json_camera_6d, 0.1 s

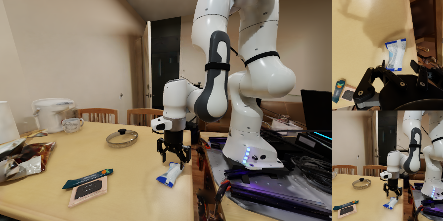R 28 229 468, -1 97 24, 87 13 -48, 80. Camera 388, 1 -97 -23
{"arm": {"position": [0.028, 0.229, 0.468], "rotation": [0.498, -0.199, 0.844, 0.867, 0.129, -0.481], "gripper": 0.080}}

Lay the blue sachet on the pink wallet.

{"arm": {"position": [0.021, 0.258, 0.473], "rotation": [0.499, -0.204, 0.842, 0.867, 0.124, -0.483], "gripper": 0.080}}
